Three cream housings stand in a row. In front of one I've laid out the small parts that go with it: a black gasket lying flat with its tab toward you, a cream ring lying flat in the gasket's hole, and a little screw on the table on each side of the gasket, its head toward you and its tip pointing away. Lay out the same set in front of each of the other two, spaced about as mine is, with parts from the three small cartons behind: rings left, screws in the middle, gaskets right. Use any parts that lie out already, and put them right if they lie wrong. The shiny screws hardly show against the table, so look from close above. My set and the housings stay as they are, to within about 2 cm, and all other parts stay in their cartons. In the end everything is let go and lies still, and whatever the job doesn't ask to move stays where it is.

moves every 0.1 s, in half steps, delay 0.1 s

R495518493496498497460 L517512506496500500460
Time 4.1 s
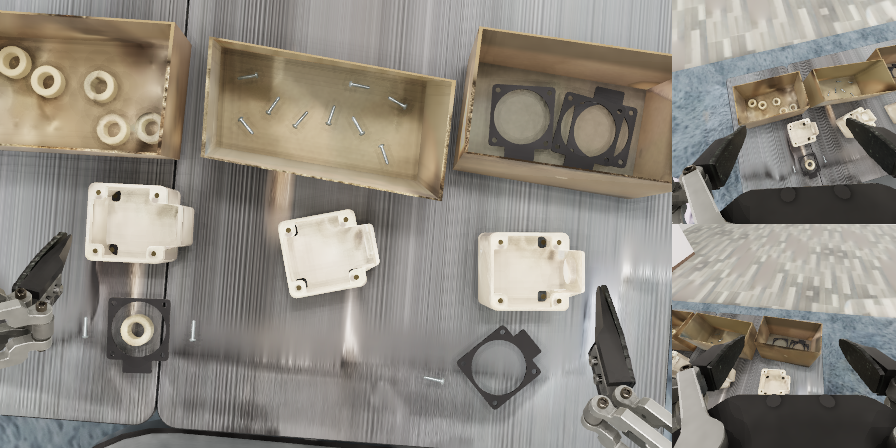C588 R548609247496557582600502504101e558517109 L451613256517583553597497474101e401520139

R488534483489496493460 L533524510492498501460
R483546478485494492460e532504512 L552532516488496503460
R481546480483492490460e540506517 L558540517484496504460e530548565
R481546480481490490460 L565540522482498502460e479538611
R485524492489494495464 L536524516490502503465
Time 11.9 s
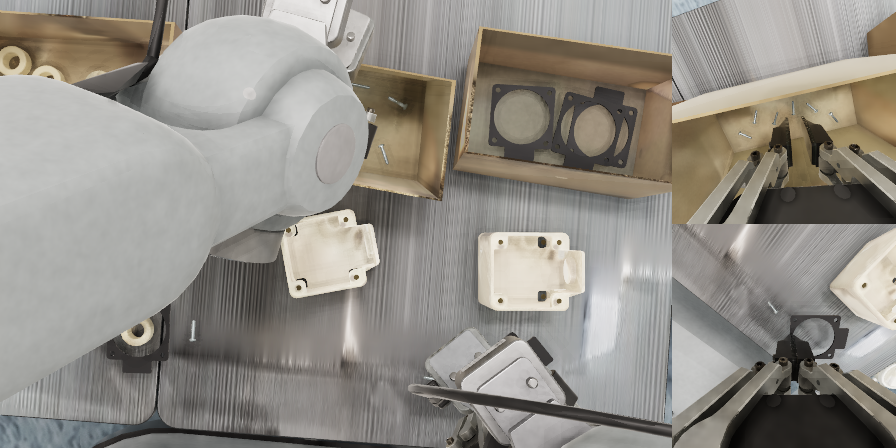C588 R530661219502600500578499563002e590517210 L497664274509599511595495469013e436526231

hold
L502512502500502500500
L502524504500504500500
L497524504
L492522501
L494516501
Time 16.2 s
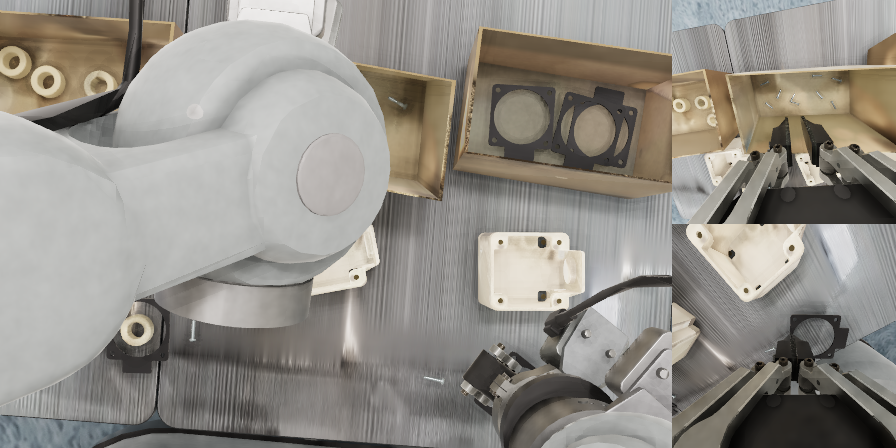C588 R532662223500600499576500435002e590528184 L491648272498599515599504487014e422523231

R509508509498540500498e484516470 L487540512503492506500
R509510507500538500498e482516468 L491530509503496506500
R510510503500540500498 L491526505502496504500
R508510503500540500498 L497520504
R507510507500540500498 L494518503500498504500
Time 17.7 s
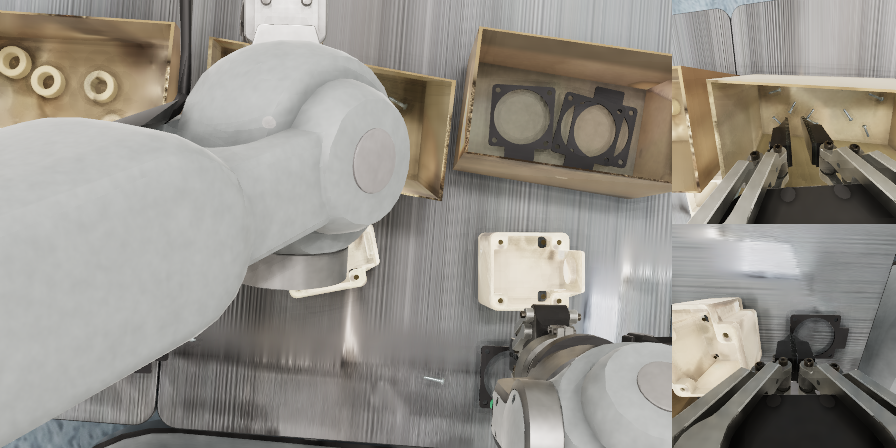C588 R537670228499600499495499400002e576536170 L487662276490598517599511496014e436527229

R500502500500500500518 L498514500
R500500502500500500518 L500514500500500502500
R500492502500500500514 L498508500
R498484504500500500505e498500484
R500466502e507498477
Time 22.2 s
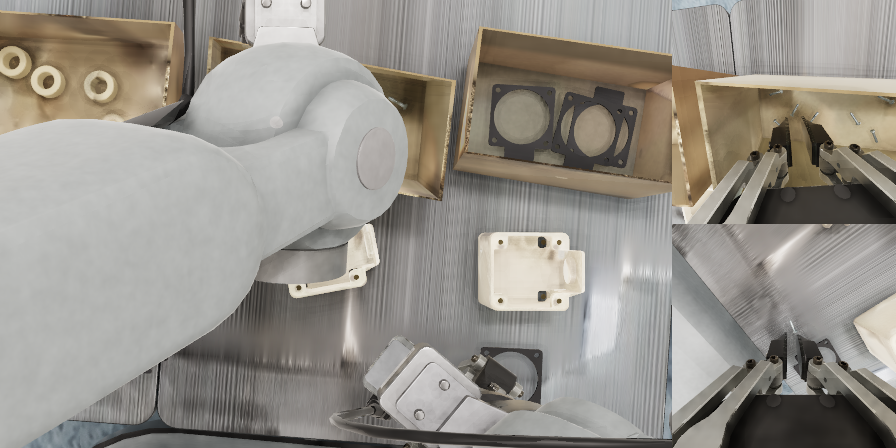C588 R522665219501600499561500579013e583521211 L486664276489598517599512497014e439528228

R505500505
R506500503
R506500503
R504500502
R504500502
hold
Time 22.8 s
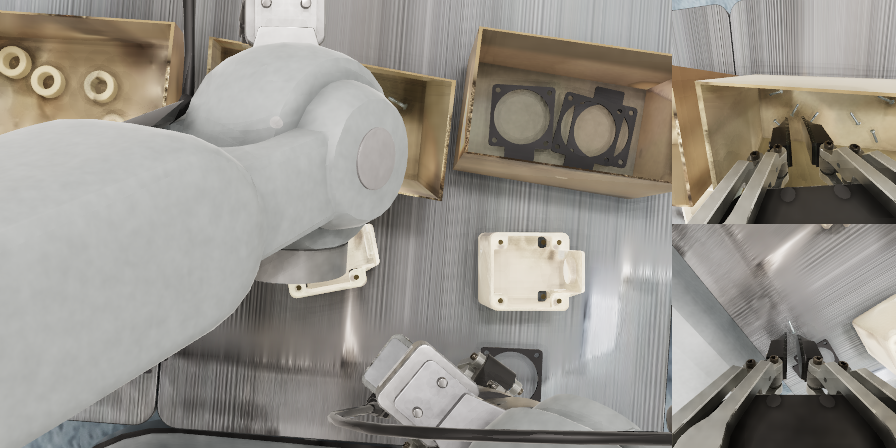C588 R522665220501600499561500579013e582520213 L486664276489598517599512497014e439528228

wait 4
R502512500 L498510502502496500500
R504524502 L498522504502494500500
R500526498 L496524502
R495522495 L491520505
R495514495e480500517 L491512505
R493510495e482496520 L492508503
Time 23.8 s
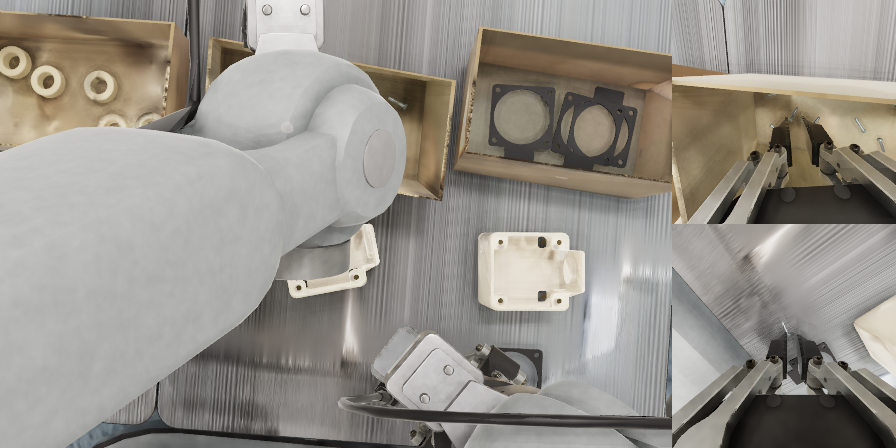C588 R524669220501600499562500579013e580521213 L486669277489598518599511499014e444529227

R498504502 L498504502
R498502504 L500504502
R498502504502500502492 L498502502500500500492
R498502504502500502492 L498502502500500500492
R500494504e494490517 L496494500
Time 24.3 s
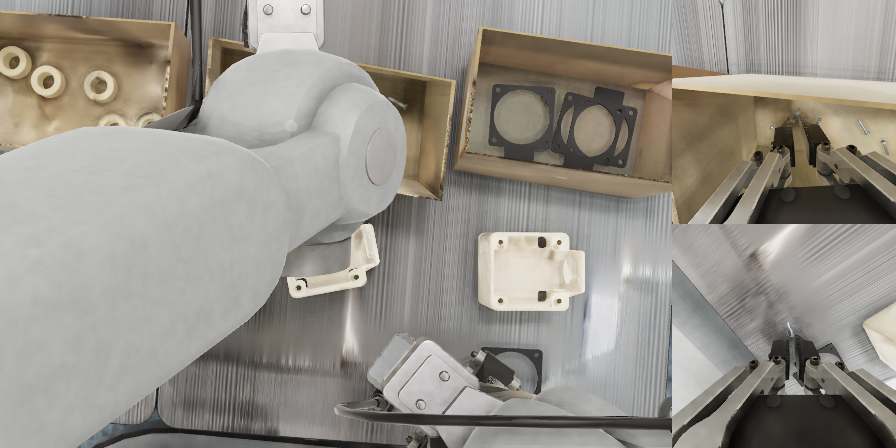C588 R523670220501600499561500579007e578520216 L486669277489598518599511499007e445529227

R500488500e497486523 L498486498
R492458503 L505458493
R490432499 L513434490
R490452497 L520452498
R486482498 L520480502
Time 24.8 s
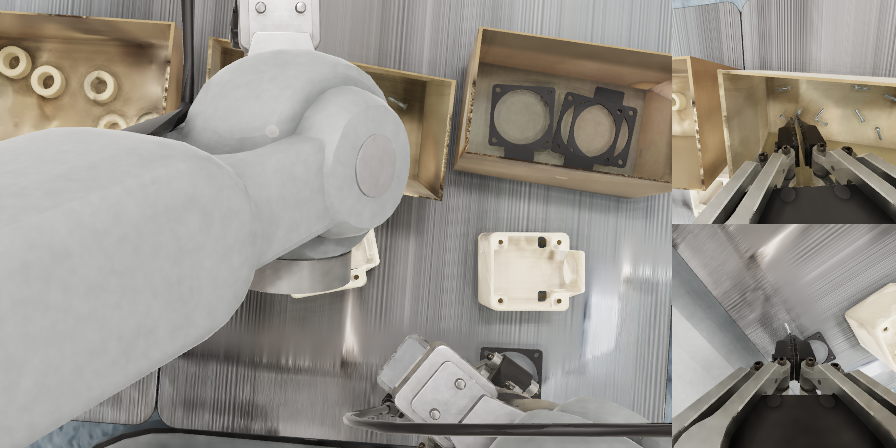C588 R525662220502600500561499579004e582516219 L485662275487598518599513499004e437528228

R490496497 L504494502
R494498499
R494498499
R494498501
R496498500
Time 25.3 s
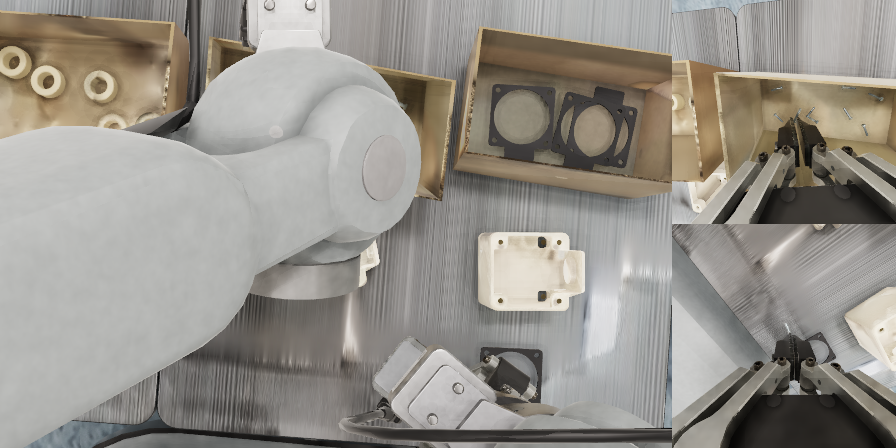C588 R523661220501600500561500579004e583515219 L487660275488598518599512499004e435528228

hold
hold
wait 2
R502504500500516500500 L502476496500496498500
R504510500500532500500 L503452492500494498500
R507512493500532498500 L512434484499492494500
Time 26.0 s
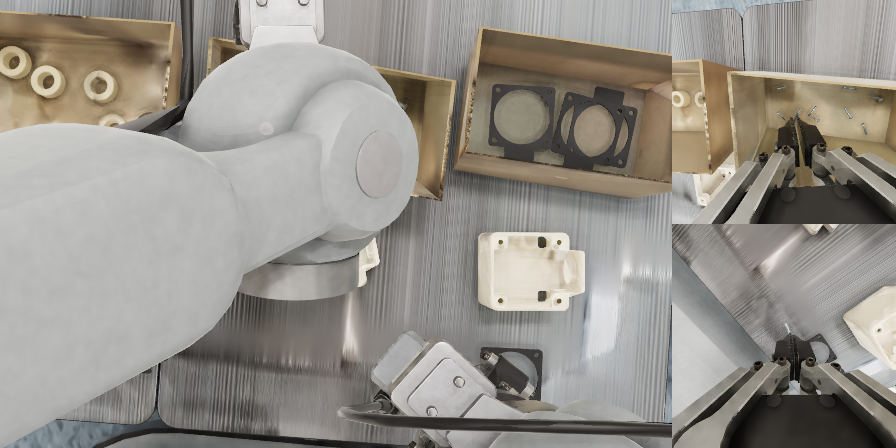C588 R523661221500600500567500574004e583515218 L486657274488598517599512501004e432527228

R507510493500526498500 L517428478499490492500
R503508496500524500500e499506494 L515430478499488492500
R505508495500526500500e501504494 L515446458499484490500
R508508497500524498500 L513458438499478490500e457514459
R503508496500522500500 L508472433497480490500e464516456
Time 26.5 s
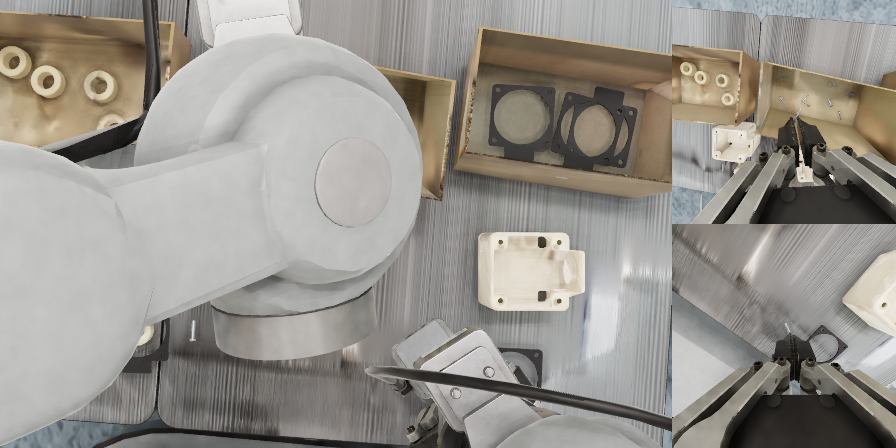C588 R523663220501600500583499556004e584518214 L487641268491598516599507515004e420526227

R507508495500522500500 L508498433497482490500
R509508495498524500500 L500520432497480492500
R505508495498524500500 L497532424495480493500
R506506497500514498500 L498520452497490494500
R505506495500514498500 L499524456498490496500
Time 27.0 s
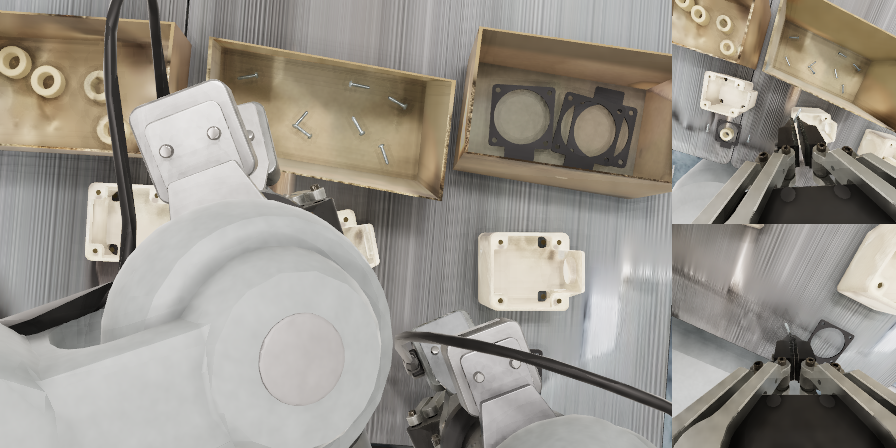C588 R524664220500600499592500538004e585520210 L488643252495599512595501532004e415530216

R503506496500522500500 L500534450499486494500
R505506495500524500500 L496546432497484494500
R507506493500514500500 L494530452498490498500
R505506495500516500500 L493532459498492498500
R505506495500522500500 L496542454498488496500
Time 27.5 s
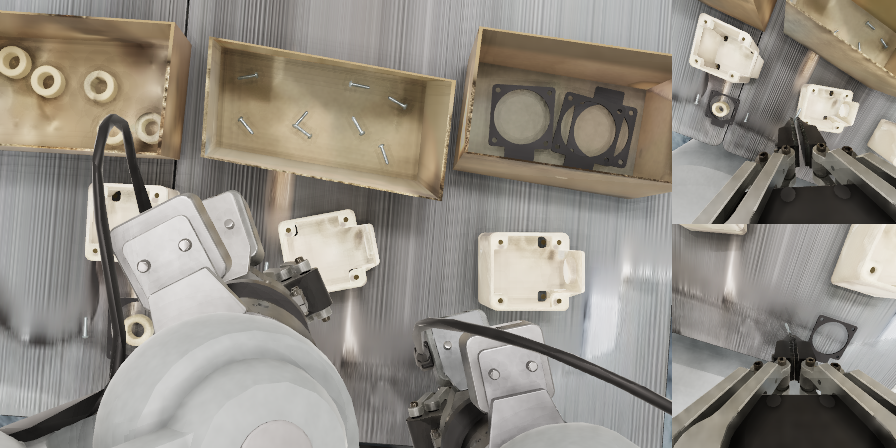C588 R524665220500600500597500523004e586522207 L487650241498599511591497542004e414533208

R507506495498524498500 L492554436496486497500e507520445
R507506493498514498500 L497534456498492498500e507514459
R506506497500516500500e503510475 L497536460498492498500
R505508495500522500500e504514469 L501548462500492496500
R507508493500524500500 L494556448496490498500
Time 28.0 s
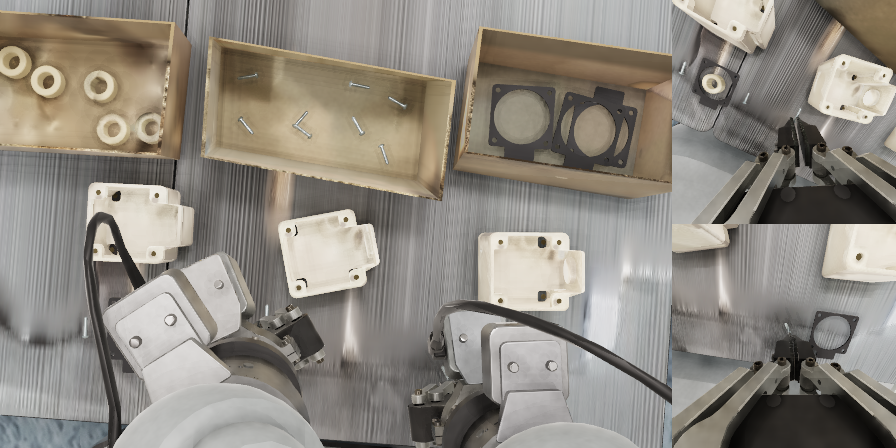C588 R524665220500600499600500506004e586524203 L487659231500599510586494550004e415536200

R505508493500530500500 L492552453496492500500
R507510493500534498500 L496546466498494498500
R509512493498536498500 L497532478
R505512493498536500500 L495520489
R503512496500536500500 L504510498
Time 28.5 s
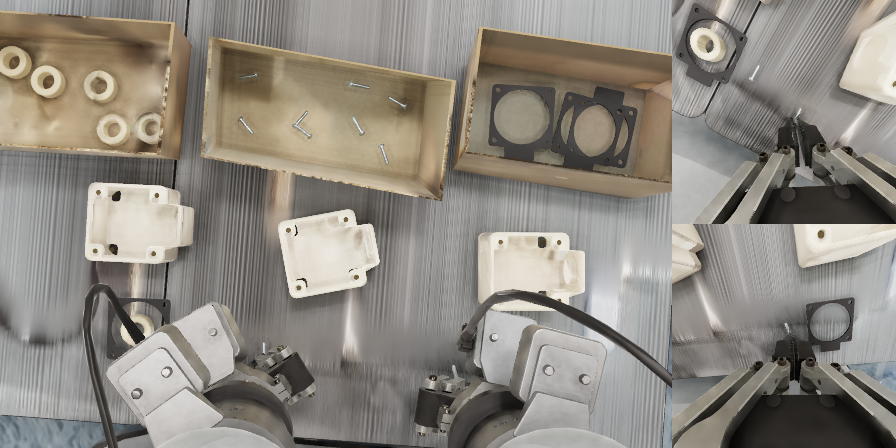C588 R525667220500600499597500477004e586526197 L485670223501600508583495555004e419538195

R505512491500536500500 L503504496
R503514492500520500500 L504502498500500500509
R501514494 L504500498500500500509
R500510496e493508489 L504492498500500500506
R500506496e497506488 L502484496
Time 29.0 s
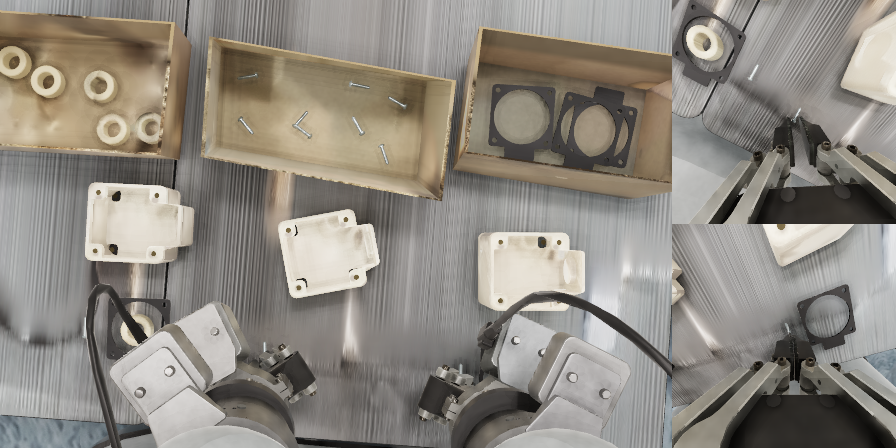C588 R526670220500600500591500459004e585529193 L486670223501600508583495555011e419538195

R499504494498500500509 L504462514500504500505
R500502496498500500509 L506446530500506500505
R500500498500500500506 L512460531
R500496498 L512462535502506498500
R500490496 L507456539498508500500
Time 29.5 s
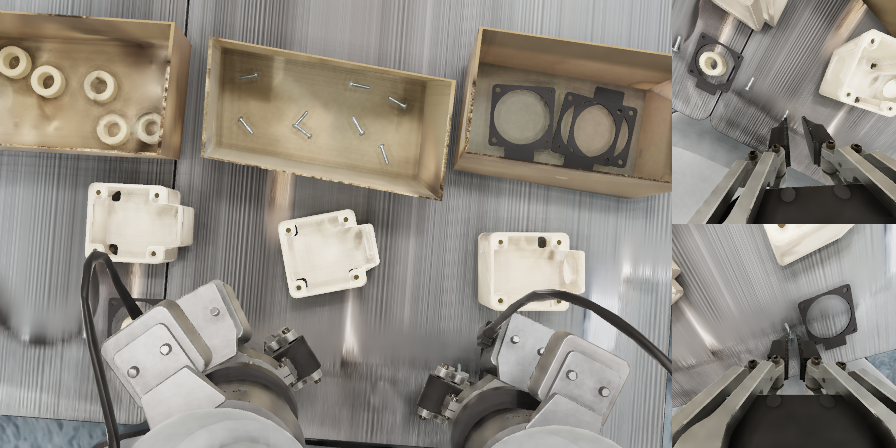C588 R526670220500600499591500459011e585529192 L486662227501600508585495553016e415536198

R502488496 L511444557500508498500
R502490500 L511460543502506498500
R503480512500498500521 L509464541500508498500
R507468523500498500521 L509460545498510500500
R508462529500498500515 L512452565500510500500
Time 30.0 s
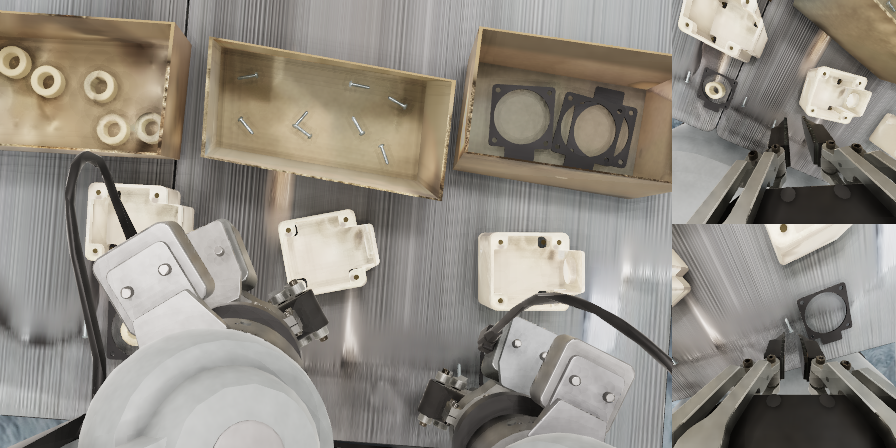C588 R526666220500600499592500460022e587528192 L488651237502600506588496547016e413534205

R503472522500498500505 L512466547500508498500
R504468532498496500500 L508470547500508498500e502494518
R509460543496494500500 L506470554498510500500e507494523
R512452563 L513462571500510500500
R508464545500498502500e513488507 L512472551502508498500
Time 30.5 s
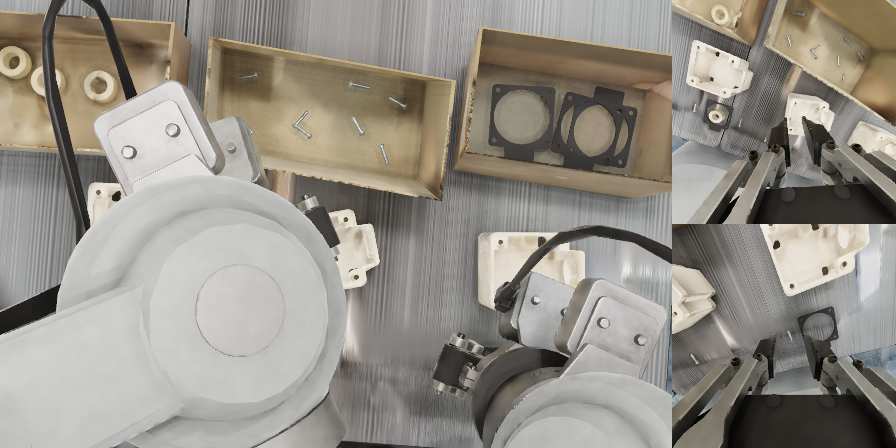C588 R528658228500600497593498463032e591524197 L490642251502600504592496539016e414531212

R508468545500494502500e509490507 L510486551500510498500
R514468553498492500500 L511494557498514500500
R516462567498492500500 L512492579500516500500
R512474551 L508496553500510500500
R516478550500496498500 L500524536500508500500
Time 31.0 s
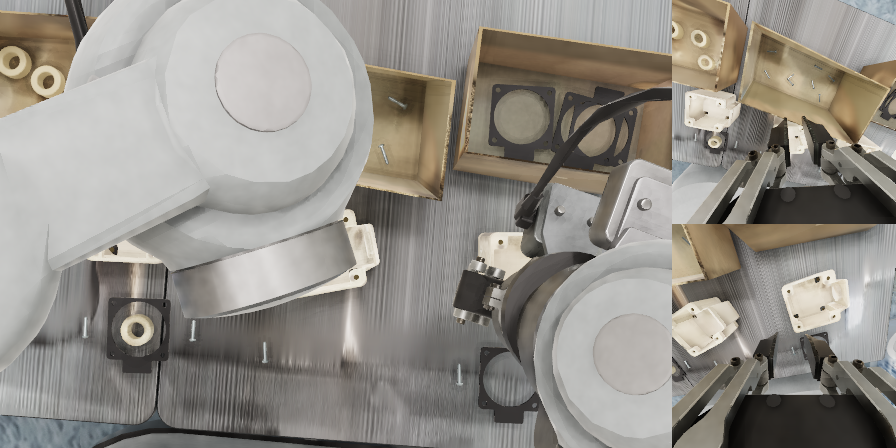C588 R530649241499600496595499468032e593520201 L493639265504600503596495529016e418529221

R519476554496492498500 L505550524498512498500
R517470576498492500500 L497560529498512502500
R510480553 L494540521498508502500
R512486551498494500500e492494519 L495534509
R513486557496490500500 L497540504500504502500
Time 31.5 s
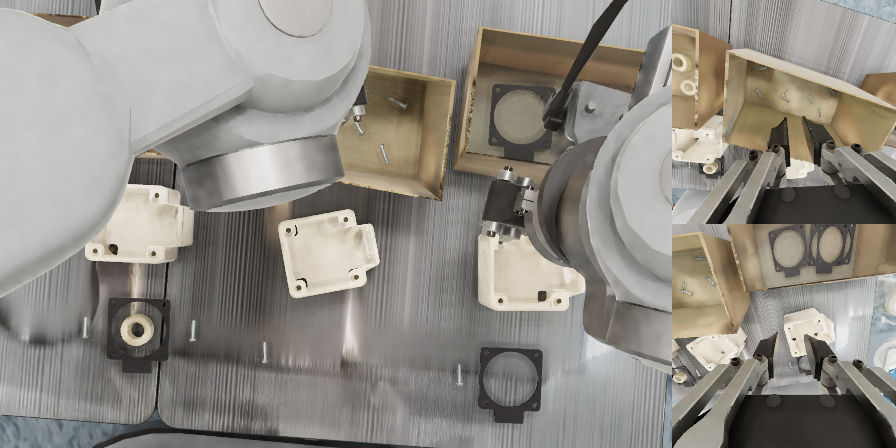C588 R533644253500600493597498474032e592517208 L494648272505600502598494521016e426528225

R520480582498492500500 L498546500498506502500
R515486555 L496530500
R516512546498494500500 L492524501500502502500
R514536547494486503500 L498524500500504500500
R523540556496486500500e445486559 L500526496
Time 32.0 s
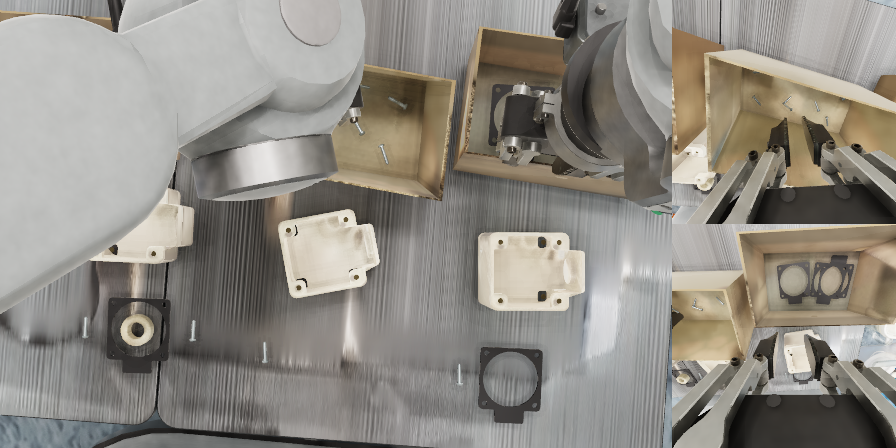C588 R535643266499599489599500483032e587515215 L494656272505600501598495519016e431529226

R528548531496492498500e449490548 L498522500
R525552509498494496500 L498518500
R517552494 L498514498500504500500
R511542491498496498500 L498512498
R509534491e465504514 L498510498
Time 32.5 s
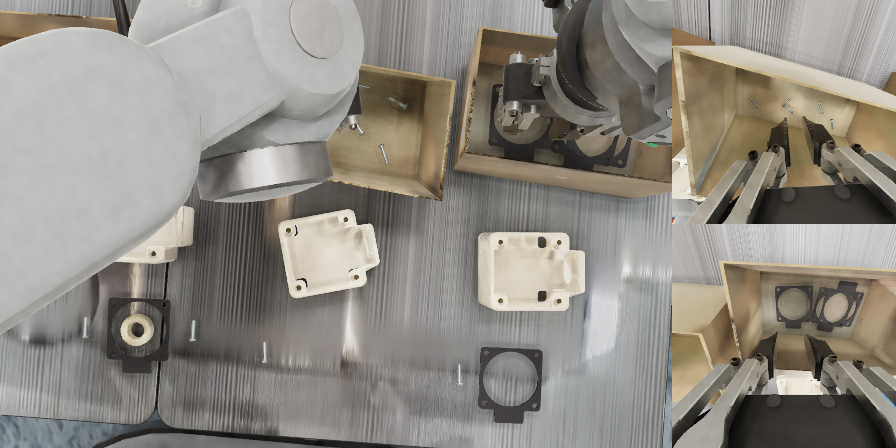C588 R538655271499599488599500490032e575516223 L494660272506600501598494517016e435529226

R507520495e480494517 L500506500
R510514499 L502506500e507494511
R506514501500498500500 L502508500e509494511
R502514498 L498508502
R505516493 L498508500
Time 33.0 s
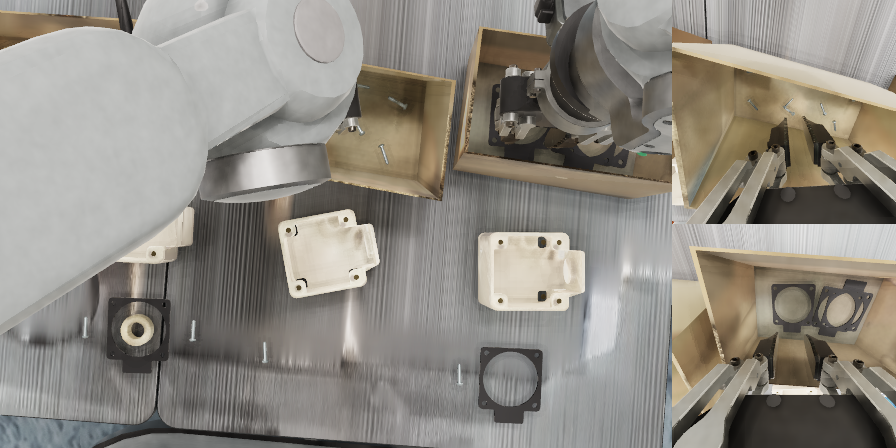C588 R538659271499599487600500491032e570516225 L494662272506600501598494517016e436528227

R503516492 L500508500
R503514492e479498509 L502508500
R501514492498498500500e479498511 L500506498
R508508501 L500504498
R507502505
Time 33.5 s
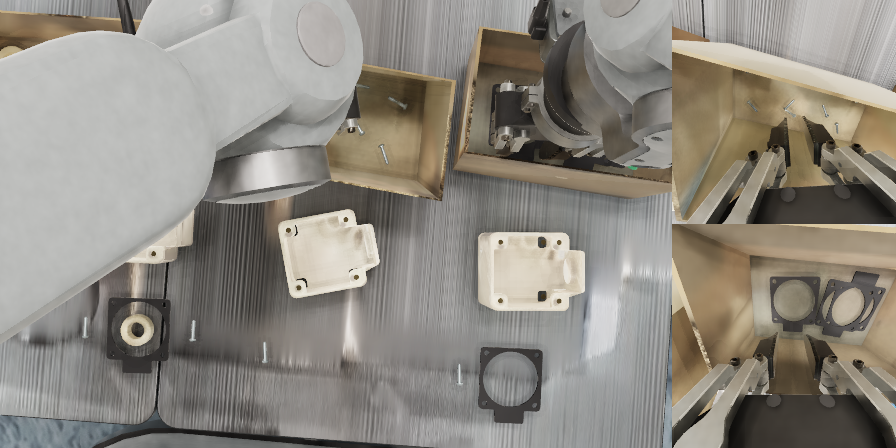C588 R538663269499599486600500492032e566517226 L494663272505600501598494517016e438528227

R504500502
hold
hold
R498510498 L500514498500498500500
R496520498500502500500 L500526498500494500500
R499524494 L496526497
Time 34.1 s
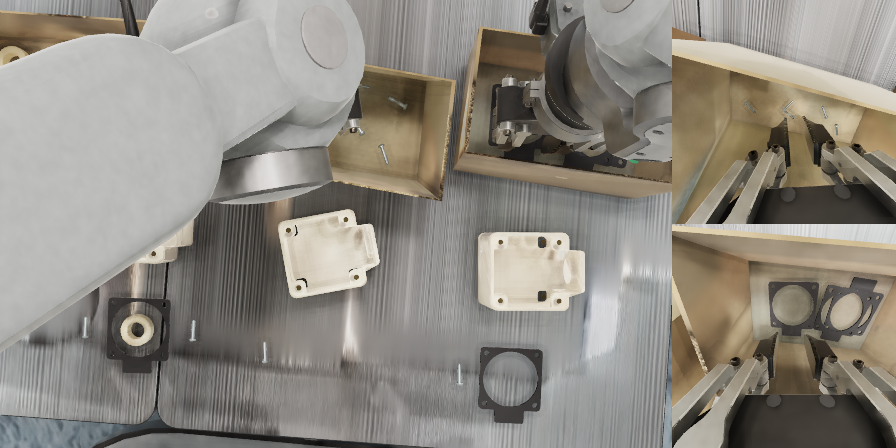C588 R538664270499599486600500492032e564518226 L494665272506600501598494517016e439529227

R507524491 L494522499
R509516495 L496516500
R507512495 L496510500
R504506498 L496504500
R503504496 L498502500
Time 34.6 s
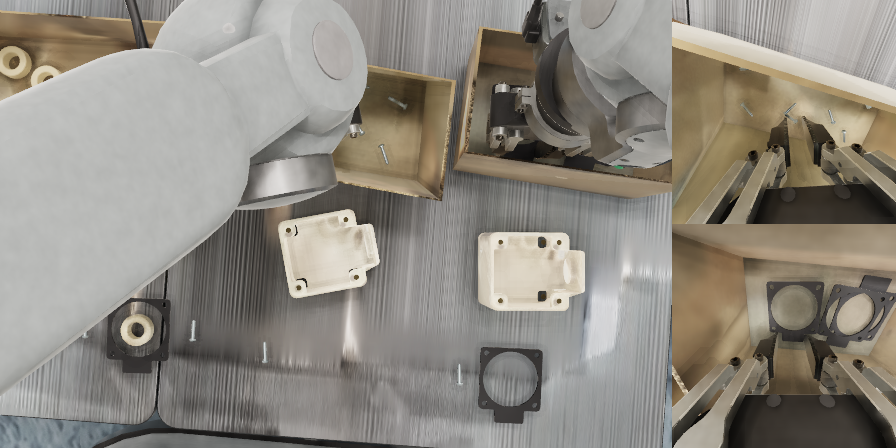C588 R538668269499599486600500491032e558520225 L494669271506600501598494519016e444529227

R503504496500500498482 L498502502500500500489
R502504496500500498482 L498502502500500500489
R502502496500500500487 L498494502500500500493
R502502496498500500491 L500486500
R502496496498500500491e507492509 L498464500
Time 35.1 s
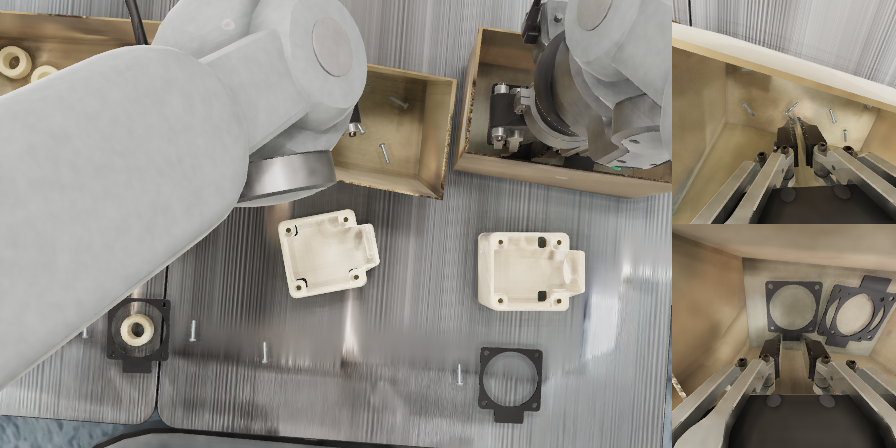C588 R538668269499599486600500491023e557520225 L494668272505600500598495519005e443529227

R502492498500500500491 L500450500
R504490500 L508450499502500498506
R503492506 L510470499
R499482506 L508488497e489494509
R501474508 Le495494511
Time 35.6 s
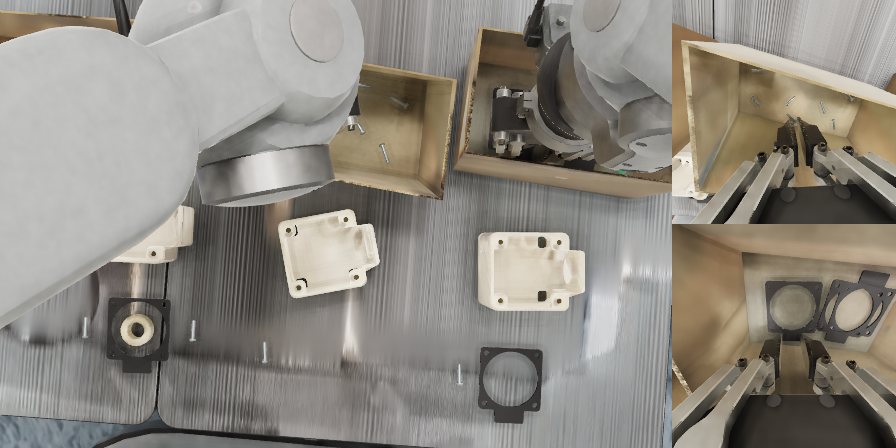C588 R539667268499599486600499492023e560519226 L494660271505600501598495519005e434528227

R497472510 L497500504
R493476509
R495482507
R499484508
R499484508e510482515
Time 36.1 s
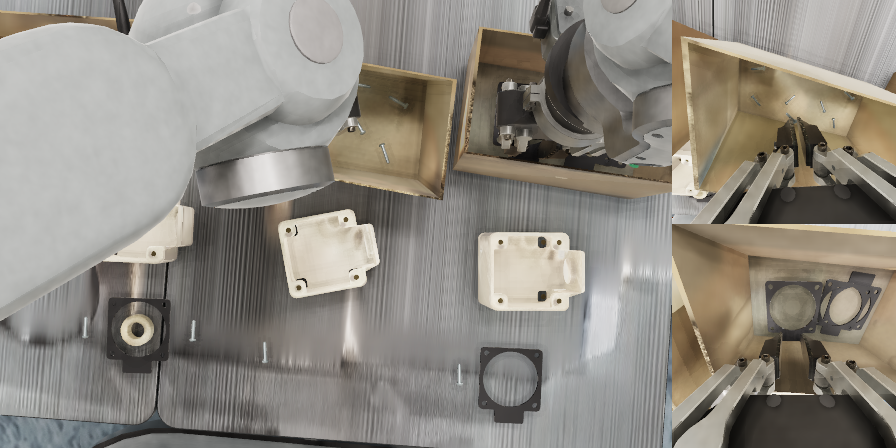C588 R538662269499599485600499492023e567515228 L494660271505600501598495519005e433527228

R499482508e508480517
R505484509
R505490505
R502494504
R502496504
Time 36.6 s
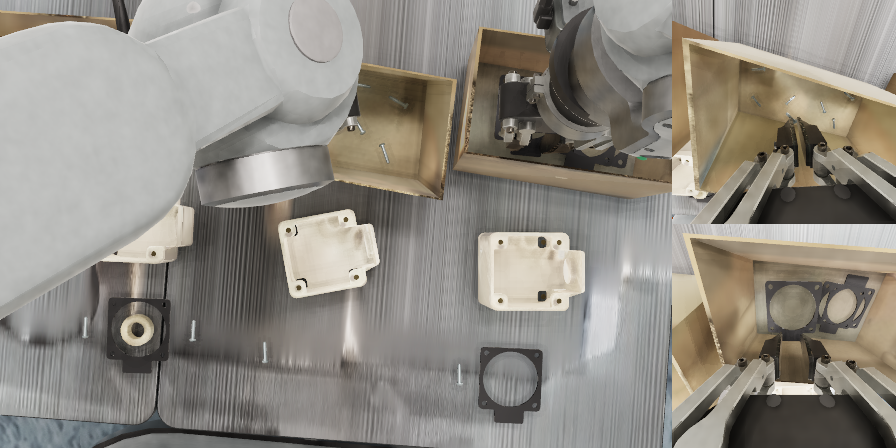C588 R538659269499599486600500492023e569512230 L493660272505600501598495519005e434527228

R503498506
R505498505
R505498505
R502498504
hold
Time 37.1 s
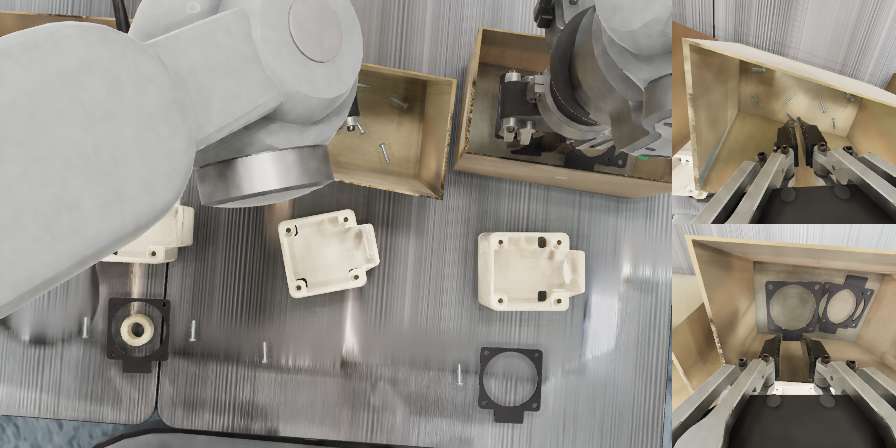C588 R538659270499599486600500492023e569512230 L493660272505600501598495519005e433527228

hold
hold
hold
L507476495500506500500
L513454492500510500500
L527436487500516498500
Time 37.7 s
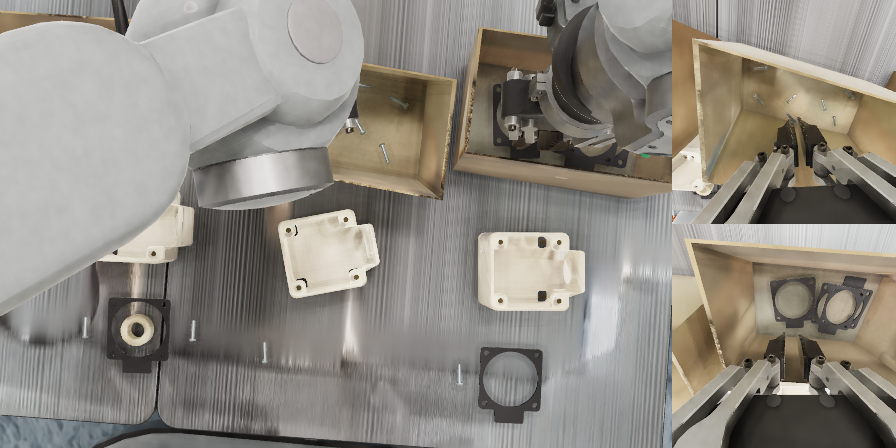C588 R538659270499599486600500491016e569512230 L493657271504600501598496517005e432527229

L532430482500522498500
L500500500500500500500
L500500500500500500500
L487496492
L509488495
